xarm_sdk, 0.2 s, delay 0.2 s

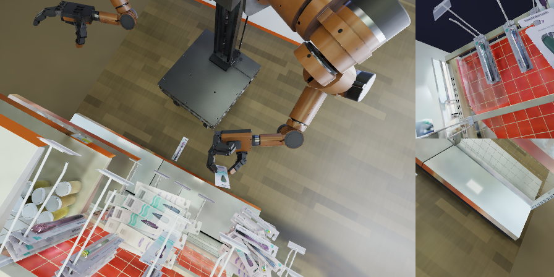R 482 -552 721, 70 13 -71, -14 99 5, 150, tips -94 -46 167, -185 -207 114, -161 -231 111, -37 -90 44, -19 -109 35. L 544 482 803, 86 50 9, 42 -81 41, 45, tips -92 74 148, -110 132 148, -75 138 149, -37 91 42, -19 109 35. Base. Head 24 29. Camera 591 438 1605, -14 -11 -98, -61 79 0
right.set_servo_cartesian([482.5, -551.7, 720.6, 175.9, 45.0, -174.9])
right.set_gripper_position(850)
right.move_thumb(-94.1, -45.9, 167.0)
right.move_index(-184.6, -207.2, 114.4)
right.move_middle(-161.0, -231.4, 110.8)
right.move_ring(-37.1, -90.5, 43.6)
right.move_little(-18.8, -108.9, 35.0)
left.set_servo_cartesian([544.5, 482.3, 802.8, 77.9, -64.9, 130.9])
left.set_gripper_position(255)
left.move_thumb(-92.1, 74.4, 148.3)
left.move_index(-110.3, 132.3, 148.1)
left.move_middle(-75.1, 137.6, 149.4)
left.move_ring(-36.9, 90.5, 42.1)
left.move_little(-18.5, 109.1, 34.7)
base.move(0.0, 0.0, 0.0)
head.move(24.1, 28.6)

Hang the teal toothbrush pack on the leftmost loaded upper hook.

right.set_servo_cartesian([482.5, -551.7, 720.6, 175.8, 44.9, -175.1])
right.move_thumb(-94.0, -45.6, 167.1)
right.move_index(-184.3, -207.0, 114.8)
right.move_middle(-160.8, -231.2, 111.1)
right.move_ring(-37.2, -90.5, 43.4)
right.move_little(-19.1, -109.1, 34.4)
left.set_servo_cartesian([593.7, 614.1, 835.4, 58.6, -64.8, 144.4])
left.set_gripper_position(248)
left.move_index(-111.1, 133.1, 147.8)
left.move_middle(-75.4, 137.9, 149.5)
left.move_ring(-37.0, 90.5, 42.1)
left.move_little(-18.4, 109.2, 35.4)
base.move(0.0, 0.1, 0.0)
